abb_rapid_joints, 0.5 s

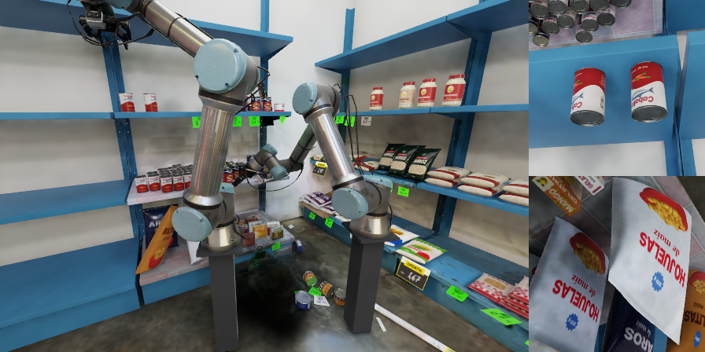R joints 121 -58 114 -182 -60 -31, 435 263 411, 19 69 -69, -95 30 4, 70. L joints 160 -105 70 -94 -137 43, 199 656 1051, 84 14 -53, -17 99 0, 66. Camera -771 231 794, 96 -12 -26, -13 -99 -1
T_ROB_R: MoveAbsJ [121.0,-58.4,113.8,-182.0,-60.2,-30.8], vmax, fine, tool0;
T_ROB_R: g_MoveTo 70.4;
T_ROB_L: MoveAbsJ [159.9,-105.4,70.4,-93.7,-137.5,42.6], vmax, fine, tool0;
T_ROB_L: g_MoveTo 66.3;

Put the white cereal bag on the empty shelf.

T_ROB_R: MoveAbsJ [121.9,-47.0,117.7,-193.9,-57.9,-34.8], vmax, fine, tool0;
T_ROB_R: g_MoveTo 69.9;
T_ROB_L: g_MoveTo 66.4;
